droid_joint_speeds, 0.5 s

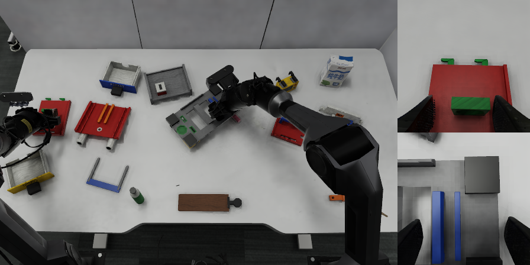R joints 28 126 -90 10 30 -21, 459 -45 40, 36 31 -88, 65 -76 -1, 75. L joints 32 115 -53 68 -26 -40, 422 475 41, 72 0 -70, 1 -100 0, 51. Camera -14 16 840, 43 1 -90, 2 -100 0

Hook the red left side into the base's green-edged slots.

[0.00, 0.03, -0.02, 0.01, -0.01, -0.01, 0.25, -0.01, 0.03, -0.03, -0.02, 0.00, 0.01, 0.50]
